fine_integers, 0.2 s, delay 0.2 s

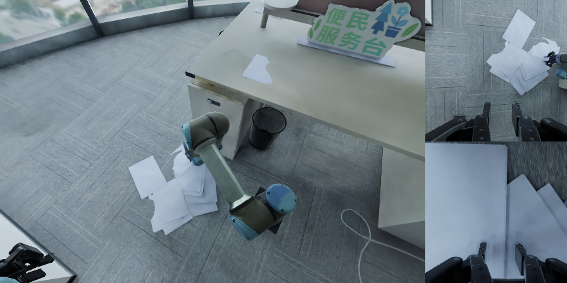R 597 -424 31, 0 0 -100, -99 16 0, 40. L 427 244 854, 3 -25 -97, 10 -96 26, 29. Camera 114 -1 1365, 30 -43 -85, -83 -56 0
59747,-42431,3099,20358,-23889,31,4008,42710,24352,85414,28787,1522,213,2930

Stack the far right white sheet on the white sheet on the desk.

59787,-42450,2576,20346,-23898,35,4010,42710,24353,85434,28790,1526,231,2949
